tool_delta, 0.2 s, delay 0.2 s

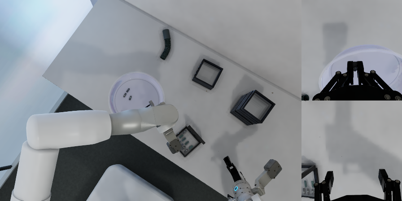R 310 1061 -109, 8 93 37, 63 24 -74, 72. L 27 1076 75, -3 100 6, -86 0 -51, 6. Camera 1158, 0 99 13, 100 0 0

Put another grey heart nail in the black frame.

R500500500500500500500 L537496497502499536498
